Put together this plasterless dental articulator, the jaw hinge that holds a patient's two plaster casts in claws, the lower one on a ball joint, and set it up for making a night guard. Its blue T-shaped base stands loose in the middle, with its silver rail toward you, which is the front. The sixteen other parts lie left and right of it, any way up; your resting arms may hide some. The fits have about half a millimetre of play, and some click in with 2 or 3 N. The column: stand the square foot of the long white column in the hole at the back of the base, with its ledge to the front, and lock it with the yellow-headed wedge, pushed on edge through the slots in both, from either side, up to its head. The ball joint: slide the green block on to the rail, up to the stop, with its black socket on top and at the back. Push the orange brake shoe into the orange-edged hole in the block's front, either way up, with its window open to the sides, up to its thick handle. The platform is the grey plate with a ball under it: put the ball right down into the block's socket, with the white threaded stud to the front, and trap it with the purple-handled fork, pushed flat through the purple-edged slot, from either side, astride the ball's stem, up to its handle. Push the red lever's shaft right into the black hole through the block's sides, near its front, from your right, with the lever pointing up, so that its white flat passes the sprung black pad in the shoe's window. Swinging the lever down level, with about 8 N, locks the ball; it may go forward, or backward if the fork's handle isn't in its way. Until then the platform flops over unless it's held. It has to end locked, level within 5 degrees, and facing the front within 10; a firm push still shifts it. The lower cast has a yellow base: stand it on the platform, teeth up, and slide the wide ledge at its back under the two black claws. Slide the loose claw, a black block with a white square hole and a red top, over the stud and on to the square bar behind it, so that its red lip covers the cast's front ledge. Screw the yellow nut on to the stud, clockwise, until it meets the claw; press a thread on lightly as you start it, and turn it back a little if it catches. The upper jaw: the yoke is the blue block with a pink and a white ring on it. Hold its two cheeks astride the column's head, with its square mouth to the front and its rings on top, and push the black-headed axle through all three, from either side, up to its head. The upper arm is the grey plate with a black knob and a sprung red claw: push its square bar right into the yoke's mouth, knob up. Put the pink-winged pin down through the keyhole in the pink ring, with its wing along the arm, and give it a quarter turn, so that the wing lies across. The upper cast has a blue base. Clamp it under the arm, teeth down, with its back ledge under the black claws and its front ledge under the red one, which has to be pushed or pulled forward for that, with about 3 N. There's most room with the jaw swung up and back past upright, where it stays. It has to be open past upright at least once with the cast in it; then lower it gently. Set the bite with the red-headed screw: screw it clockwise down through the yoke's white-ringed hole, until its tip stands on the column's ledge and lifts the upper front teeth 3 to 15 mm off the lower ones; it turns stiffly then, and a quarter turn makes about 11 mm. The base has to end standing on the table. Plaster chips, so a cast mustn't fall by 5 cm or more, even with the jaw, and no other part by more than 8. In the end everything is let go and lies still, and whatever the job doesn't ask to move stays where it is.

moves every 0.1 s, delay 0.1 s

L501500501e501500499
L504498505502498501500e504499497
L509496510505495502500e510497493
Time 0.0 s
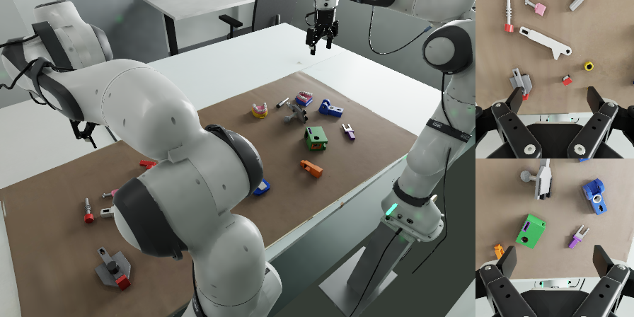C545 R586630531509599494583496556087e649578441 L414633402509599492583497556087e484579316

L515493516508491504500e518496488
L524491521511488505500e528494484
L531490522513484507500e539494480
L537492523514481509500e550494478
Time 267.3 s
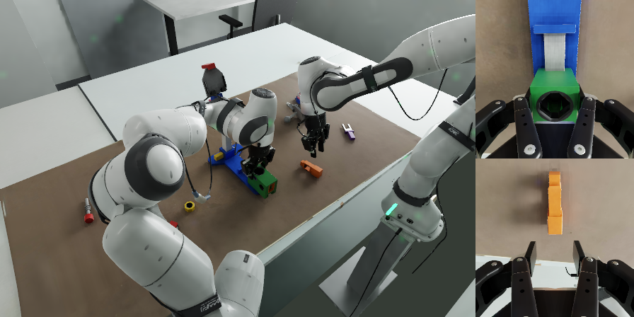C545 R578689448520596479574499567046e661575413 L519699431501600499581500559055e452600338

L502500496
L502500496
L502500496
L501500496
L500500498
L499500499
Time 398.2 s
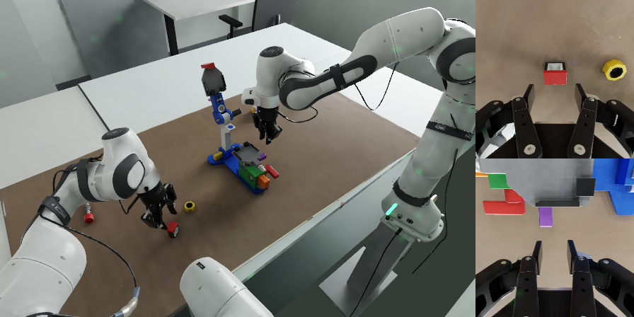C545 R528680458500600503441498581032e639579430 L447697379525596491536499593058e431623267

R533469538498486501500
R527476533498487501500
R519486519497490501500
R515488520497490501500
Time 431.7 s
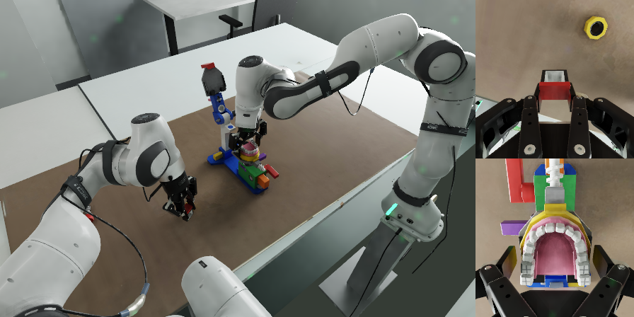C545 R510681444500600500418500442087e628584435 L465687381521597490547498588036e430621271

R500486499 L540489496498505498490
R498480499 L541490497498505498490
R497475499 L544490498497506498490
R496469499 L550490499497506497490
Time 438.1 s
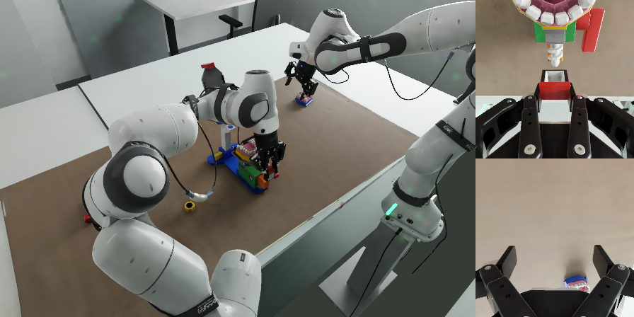C545 R561662512478596520444471578087e659575418 L530681415518596478582498558036e448601335

R522513534497517506500 L498500501
R519514533497516506500
R518516535496517507500 L498500501
R517518537496517507500
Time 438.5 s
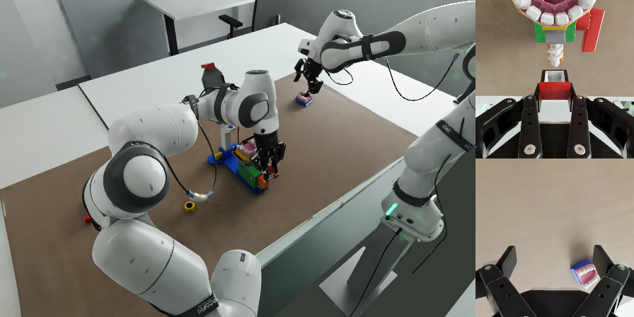C545 R570665523476594523461469587087e660575420 L529681415518596478582498558036e448601335

R515519536496516506500
R514521537495516506500
R514522538495517507500
R511521535495516507500
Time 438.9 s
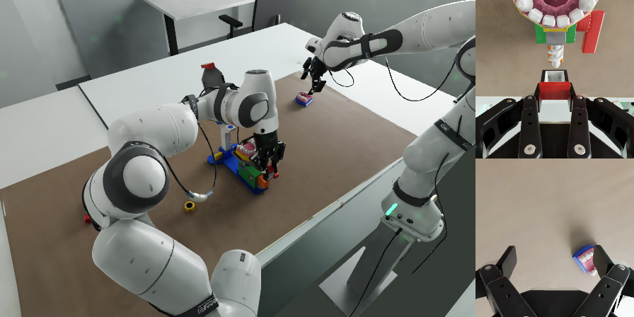C545 R577669533473593525480469593087e659575423 L529681416518596478581498558036e448601335

R512523537495517507500
R513524538495518507500
R510522533495515506500
R510524535495516507500
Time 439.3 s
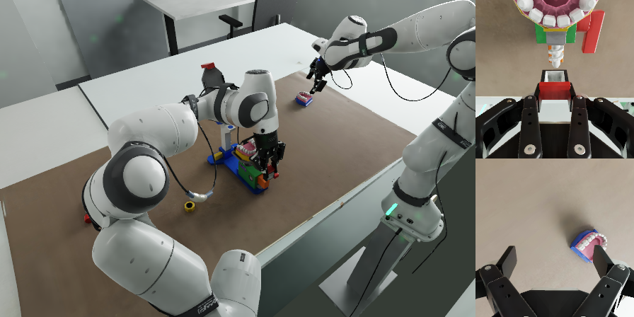C545 R584674542471592527500472596087e657575428 L529681415517596478581499558036e448601335

R509525538494517508500
R505521533495514507500
R505524536494516507500
R505526539494518508500
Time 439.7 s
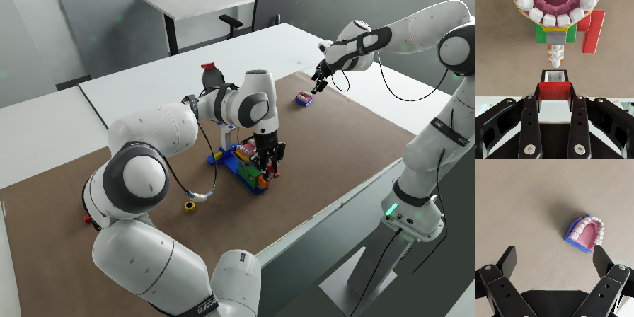C545 R590680550468590529519476595087e655576434 L529681415517596478581499558036e448601335

R501522532495514507500
R502526533494515507500
R502528534494518509500
R501532536493521510500
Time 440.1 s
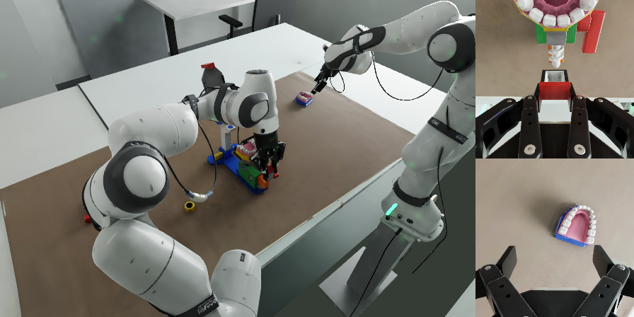C545 R594685558466589530537483591087e653578441 L529681415517596478581499558036e448601335

R500534535493521510500
R497529528494515507500
R493527524495511506500
R491523521495509506500
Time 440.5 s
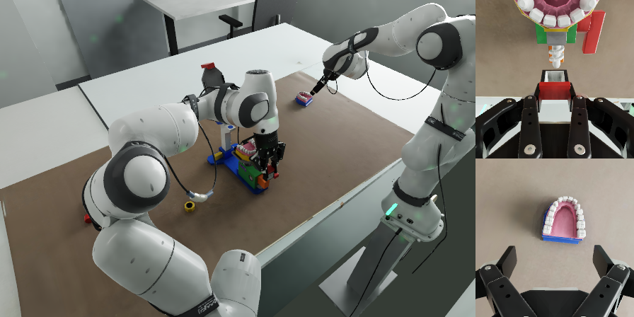C545 R597693565464587533556492582087e651580448 L529681415517596478581499558036e448601335

R490521519496508505500
R490520517497506504500
R489516514498504503500
R488515512498501502500
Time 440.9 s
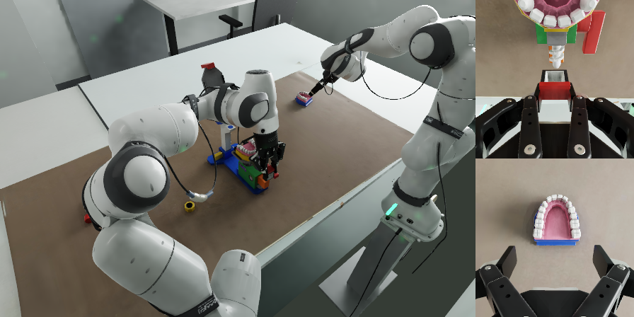C545 R598697568463587534564498577087e649582452 L529681415517596478581499558036e448601335

R487514511
R487515511
R487516511
R487517511
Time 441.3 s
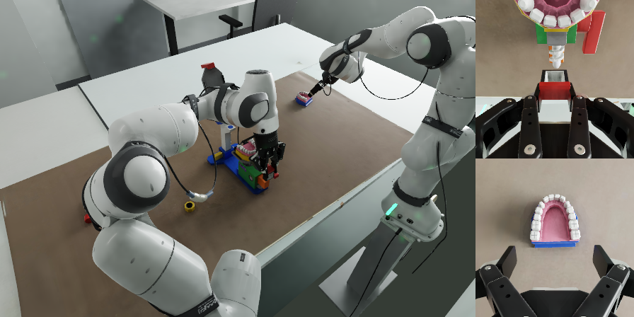C545 R597699569463587533566499575087e648583454 L529681415517596478581499558036e448601335

R488516510
R488513510
R489510509
R489508508500497500500
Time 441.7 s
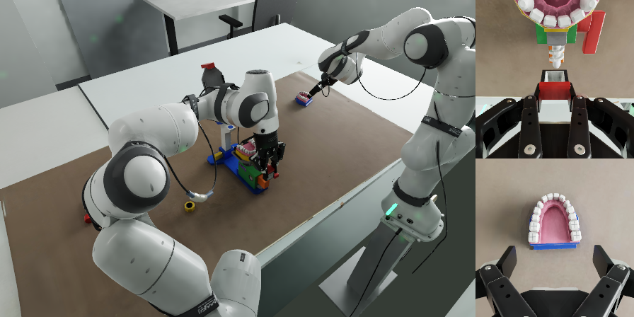C545 R597701569463587533566500575087e647584456 L529681415517596478581499558036e448601335

R490507508500497500500
R490508507500497500500
R491508507500497500500
R493507505
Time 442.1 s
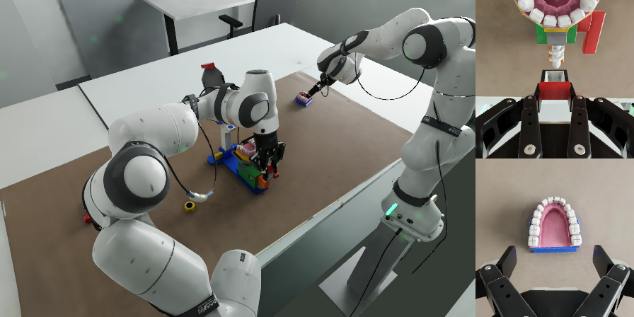C545 R596702570463587533566499575087e647584457 L529681415517596478581499558036e448601335

R497504503
hold
R501498499
R501497498
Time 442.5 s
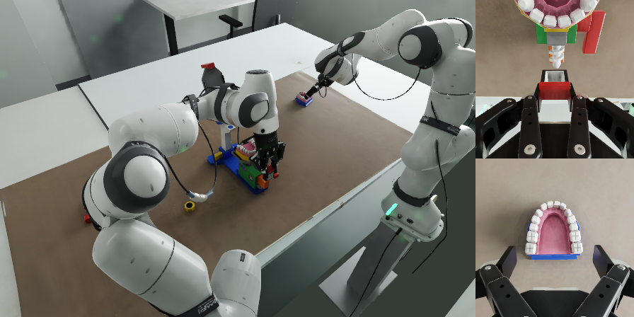C545 R594704572462587533565499576087e646586460 L529681415517596478581499558036e448601335

R500497497
R500497496
R500497496
R500497496
R501497497
R501497497
R501498497
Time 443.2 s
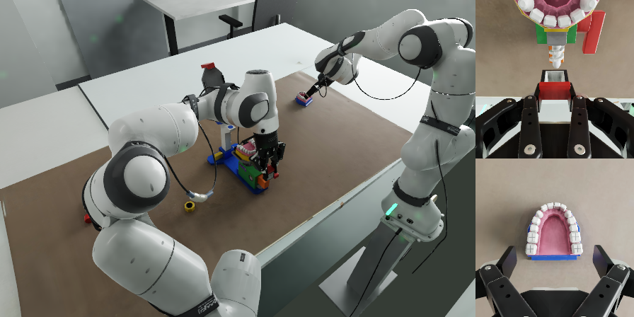C545 R594704572462587533564499577087e646586460 L529681415517596478581499558036e448601335

R502500497
R502501497
R502502498
R502501498
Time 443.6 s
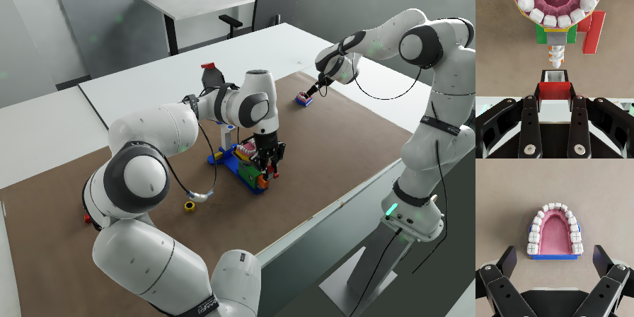C545 R594703572462587532564500577087e646586459 L529681415517596478581499558036e448601335

hold
hold
hold
hold
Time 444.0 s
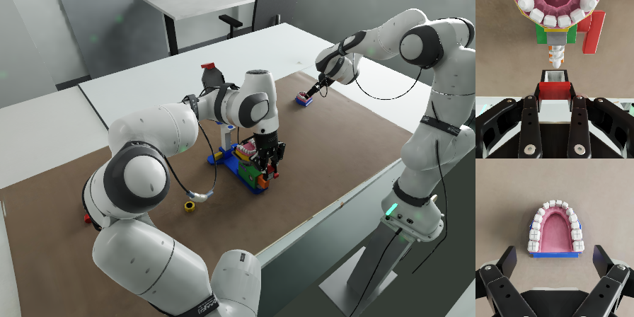C545 R594703571462587532564500577087e646586459 L529681415517596478581499558036e448601335

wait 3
L500500502
L498500503
L497501505
L496501507
L495501508
L494500510
L495500510
L495500509
L496500509
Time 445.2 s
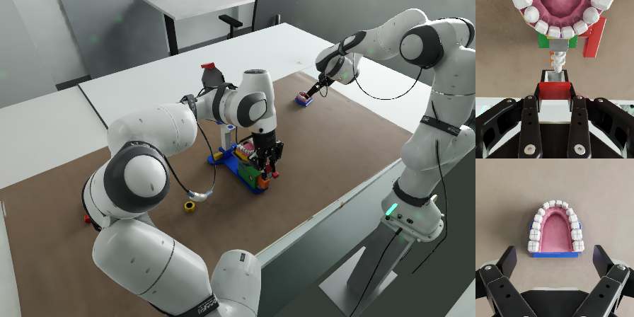C545 R594703571462587532564500577087e646585459 L528681417517596478581499559036e448601335

L496500509
L496500509
L497501509
L497501508
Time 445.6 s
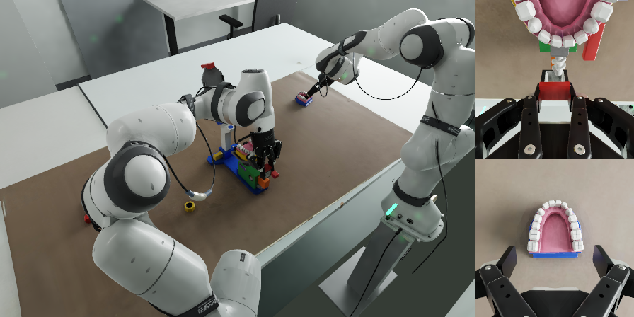C545 R594703571462587532564500577087e646585459 L527681418518596479580498560036e448601335

L498501508
L498500508
L498500508
L497500508
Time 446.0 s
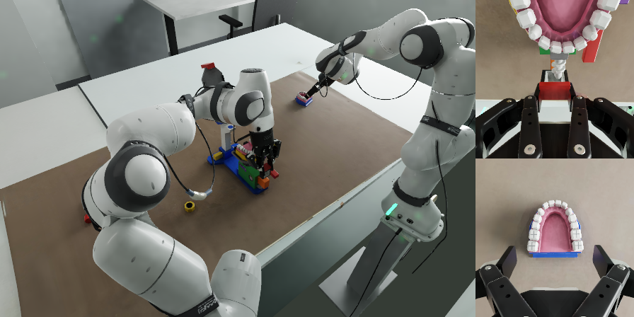C545 R594703571462587532564500577087e646585459 L526681419518596479580498560036e448601335

L497500508
L496501508
L496501508
L497501507
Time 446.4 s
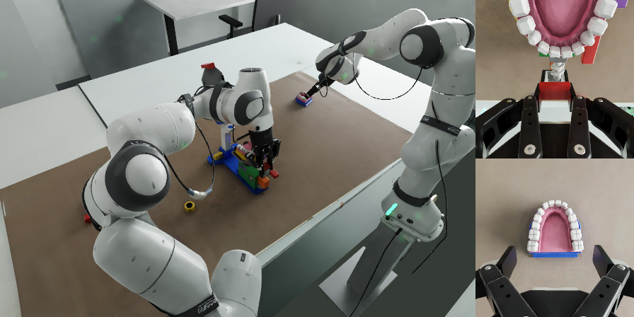C545 R594703571462587532564500577087e646585459 L526681419518596479580498560036e448601335

L497500506
L498500506
L498500505
L498500504
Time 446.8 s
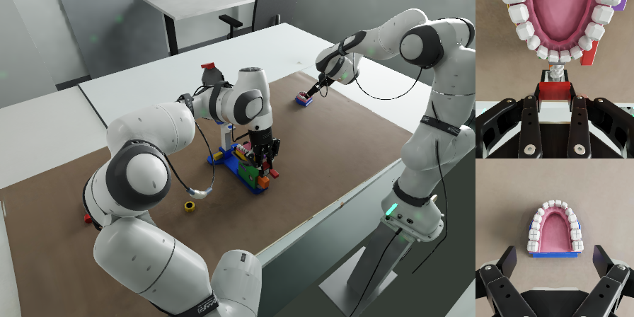C545 R594703571462587532564500577087e646585459 L526681420519596479580498559036e448602336

L498500503
L498500502
hold
hold
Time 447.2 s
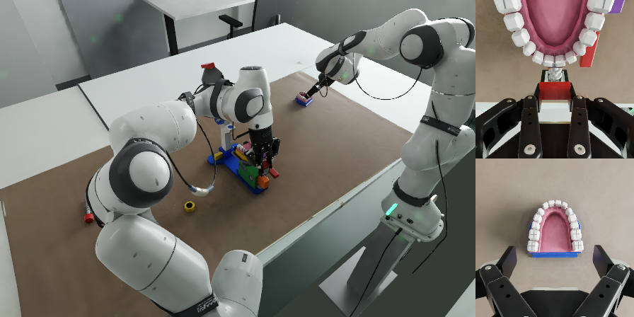C545 R594703571462587532564500577087e646585459 L525681421517596478581499558036e449602337

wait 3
L499500501499500499490
L499500502
L497500505
L496500508
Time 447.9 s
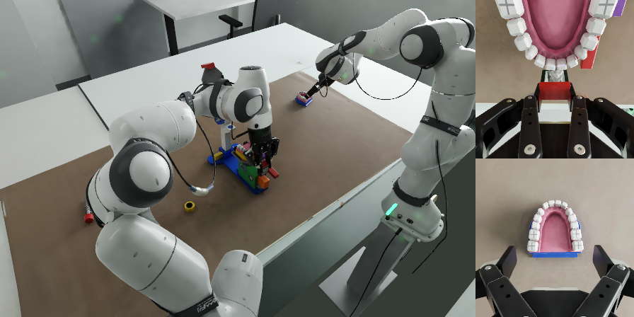C545 R594703571462587532564500577087e646585459 L525682422517596478581499558036e449602337

L495500509
L496499508
L498499505
L499499504
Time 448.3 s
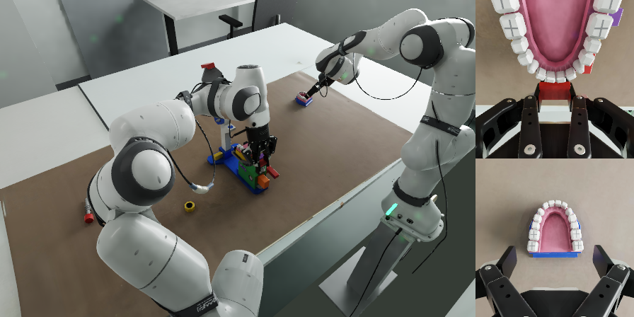C545 R594703571462587532564500576087e646585459 L523682424517596478581499558036e449602338

L499500504
L499500504
L499500504
L499500504
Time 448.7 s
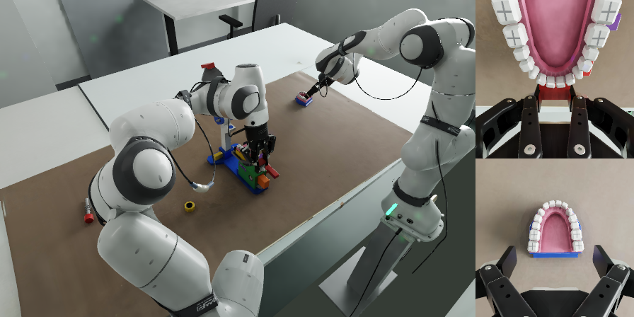C545 R594703571462587532564500577087e646585459 L522682425517596478581499558036e449603339

L498500505
L497500505
L497500505
L497500505
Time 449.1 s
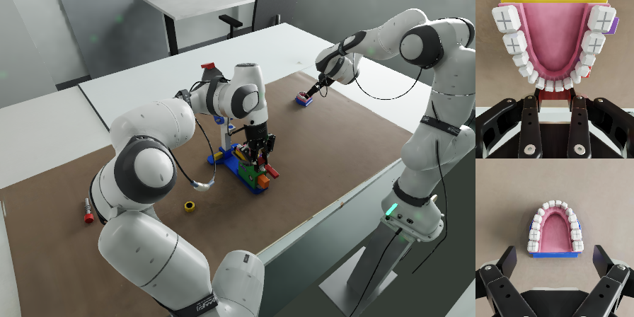C545 R594703571462587532564500576087e646585459 L522682426517596478581499558036e449603339

L497500504
L497500504
L498501504
L498501504
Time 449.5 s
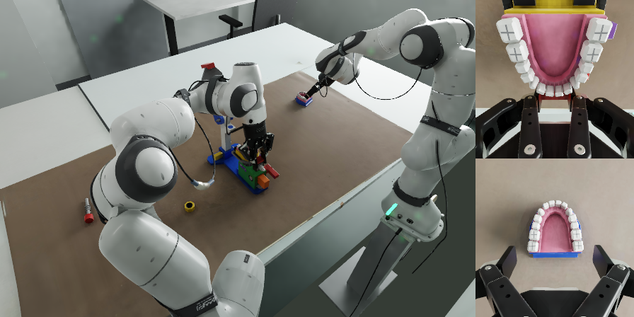C545 R594703571462587532564500576087e646585459 L521682428517596478581499558036e450603340

L499500503
hold
hold
hold
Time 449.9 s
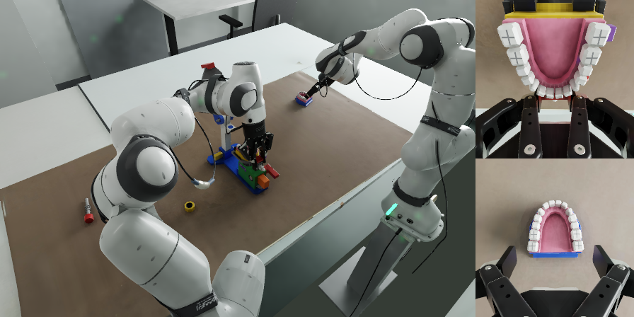C545 R594703571462587532564500576087e646585459 L520682428517596478581499558036e450603340

hold
L500500501499500499514
L500500501499500499512
L500500500500500499512
L501500500500500499507
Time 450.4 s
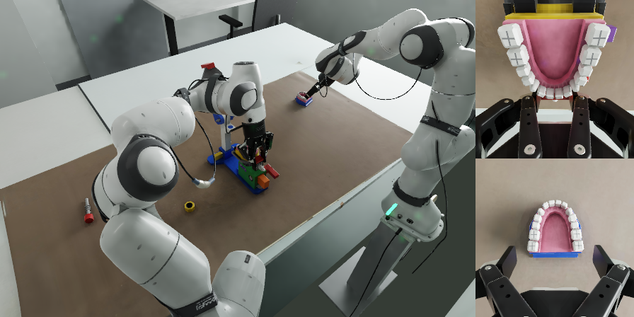C545 R594703571462587532564500576087e646585459 L520681428517596477581500558045e450603341

L502501499
L503501498
L502501498
L502500499
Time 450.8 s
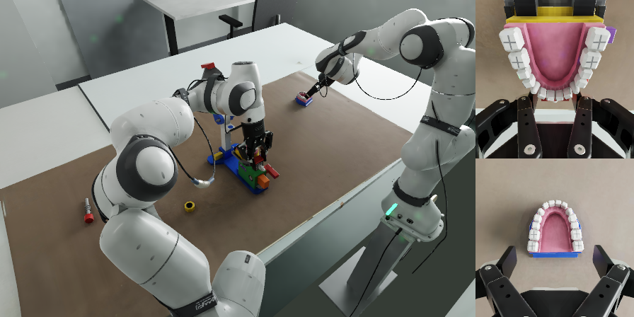C545 R594703571462587532564500576087e646585459 L520682429518596477581499558048e450604341

L502500499
L502500499
hold
L499493501
L497486502
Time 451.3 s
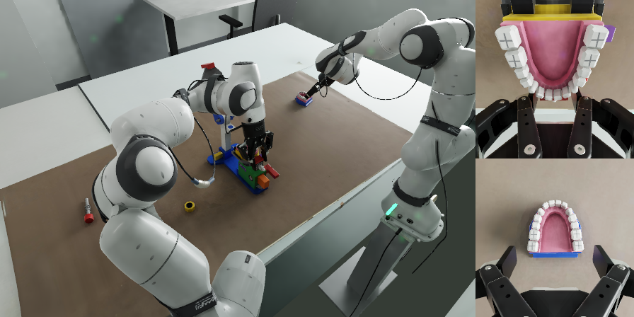C545 R594703571462587532564500576087e646585459 L521682429518596477582499558048e449604341

L494472506
L491460509
L499455494501500500500
L510455477501502500500
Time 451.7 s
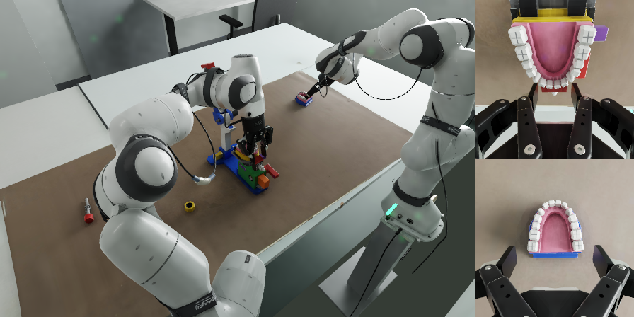C545 R594703571462587532564500576087e646585459 L519675430517596478582499558048e450603340

L508464462503505500500
L499473453503506501500
L490483448504506502500
L489494460502504501500
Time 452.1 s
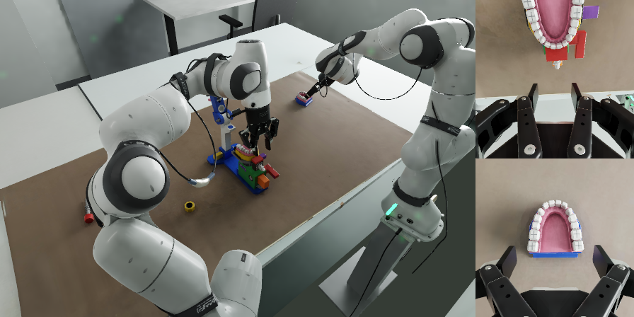C545 R594703571462587532564500576087e646585459 L521662422515597482585497552048e448601334

L481502465502505500500
L475508467502506500500
L469511466503508500500
L476509472503506499500
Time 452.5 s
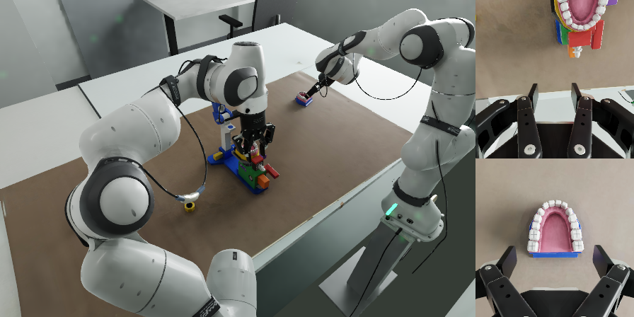C545 R594703571462587532564500576087e646585459 L516660414512598484587498549048e444599324

L474512473503506499500
L471515474503506499500
L466519472503507500500
L475516476502506500500
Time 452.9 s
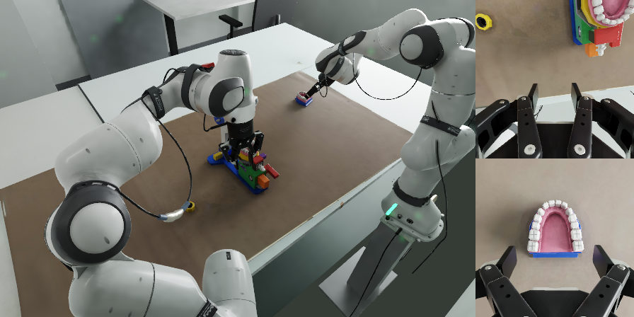C545 R594703571462587532564500576087e646585459 L504663407510599487590497543048e436604314

L474518477502506500507
L472521478503506501507
L468525477503507502507
L476521479502506501500
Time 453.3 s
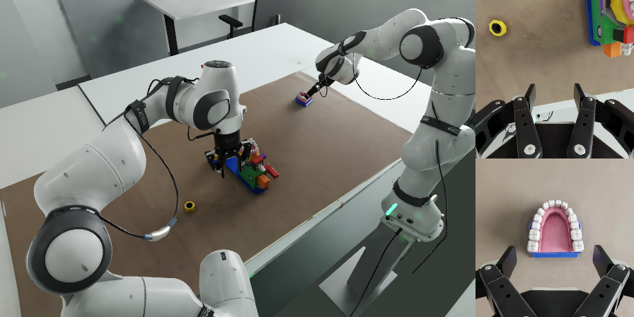C545 R594703571462587532564500576087e646585459 L494667402508599490593496538055e431609306

L475523480502506500500
L473525483503506501500
L469529484503507501500
L478525486502505500500
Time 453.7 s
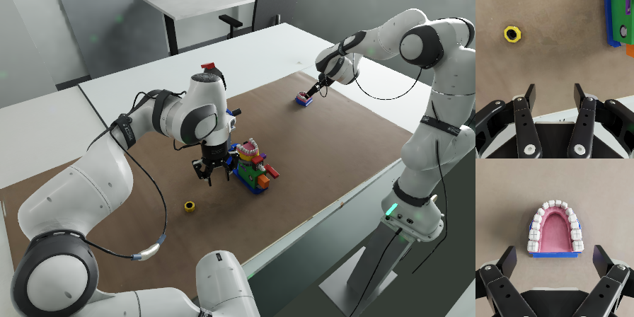C545 R594703571462587532564500576087e646585459 L484672398505600493595497533055e427614298

L478529490502505499500
L477532494502506500500
L474536497503507500500
L482530497502505499500
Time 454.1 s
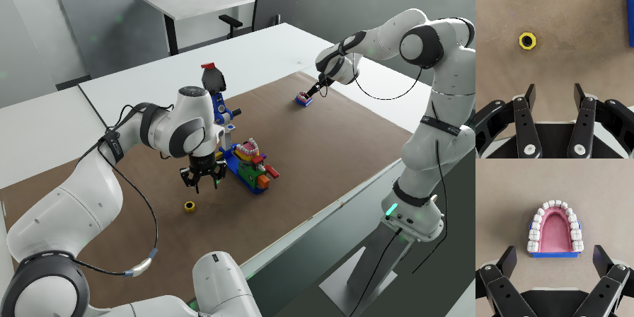C545 R594703571462587532564500576087e646585459 L475680397503600495596499528055e425619291

L482530500502505499500
L481532505502506500500
L479534507502506501500
L485529505502505500500
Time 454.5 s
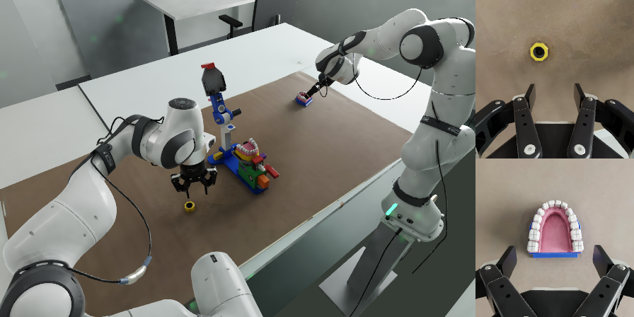C545 R594703571462587532564500576087e646585459 L467688398501600497597499523055e423623289

L488525505501504499500
L490521506501503499500
L491519507
L492517507
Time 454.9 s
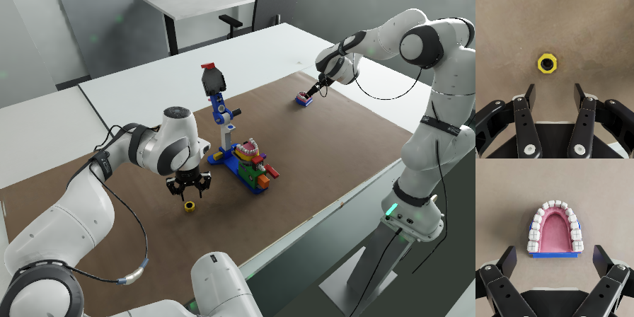C545 R594703571462587532564500576087e646585459 L462695401501600499598500520055e422625289

L493514506
L494512507
L496510507
L497510508
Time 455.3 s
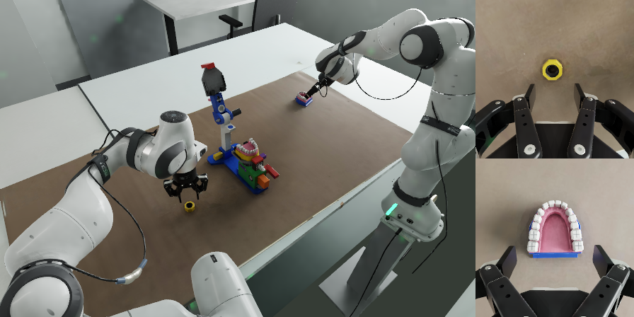C545 R594703571462587532564500576087e646586459 L459698402501600499598499520055e422626289

L497510508
L497510508
L498508506
L499506505
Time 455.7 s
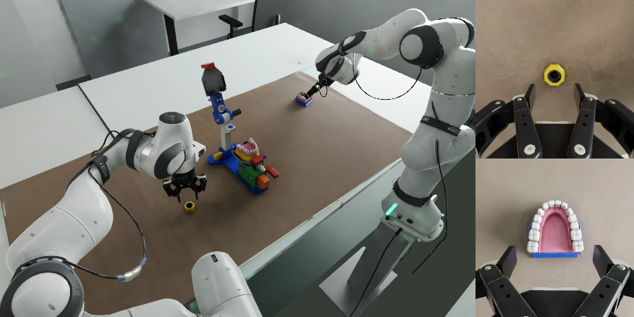C545 R594703571462587532564500576087e646586459 L458700403501600499598499520055e421627290

L500504503
L500503503
L500503502
L500503502
L500503502
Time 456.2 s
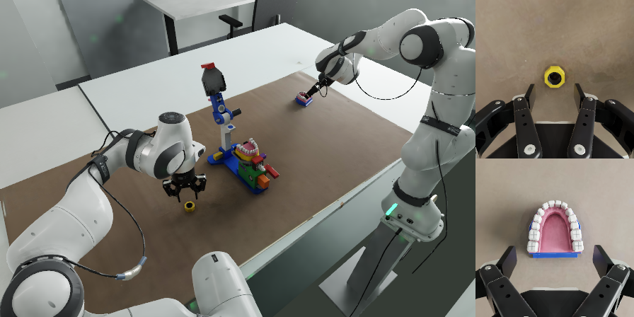C545 R594703571462587532564500576087e646586459 L458701404501600499598499520055e421627291

L500503501
hold
hold
hold
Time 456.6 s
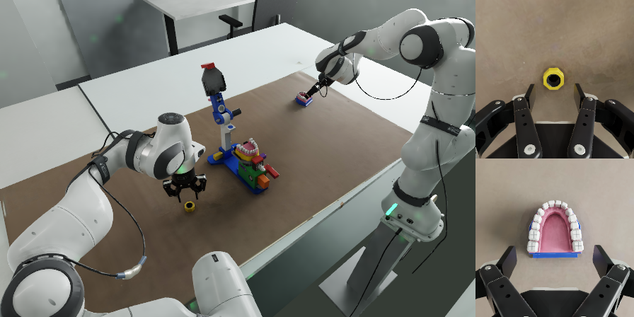C545 R594703571462587532564500577087e646586459 L458701405502600499598498519055e421627291

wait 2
L499507499
L499514499
L499514499
L500516499
L500516499500500502500
